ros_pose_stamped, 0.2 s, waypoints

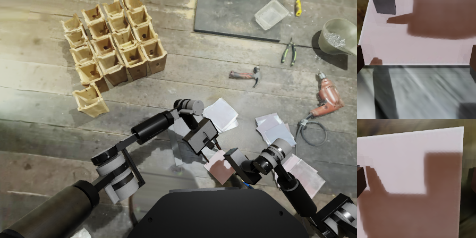R 275 -147 25, 7 3 -100, -81 -59 -8, 74. L 331 -67 27, -57 -51 -64, -67 74 0, 74. Camera 222 126 945, 29 -4 -96, -4 -100 3
right_pose: {position: {x: 0.2749, y: -0.1471, z: 0.0254}, orientation: {x: -0.890, y: 0.454, z: -0.026, w: 0.029}}
right_gripper: {position: 0.0740}
left_pose: {position: {x: 0.3315, y: -0.0672, z: 0.0268}, orientation: {x: 0.325, y: -0.846, z: 0.152, w: 0.394}}
left_gripper: {position: 0.0740}

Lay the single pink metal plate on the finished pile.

right_pose: {position: {x: 0.2749, y: -0.1471, z: 0.0234}, orientation: {x: -0.890, y: 0.454, z: -0.026, w: 0.029}}
left_pose: {position: {x: 0.3315, y: -0.0672, z: 0.0268}, orientation: {x: 0.326, y: -0.846, z: 0.152, w: 0.394}}
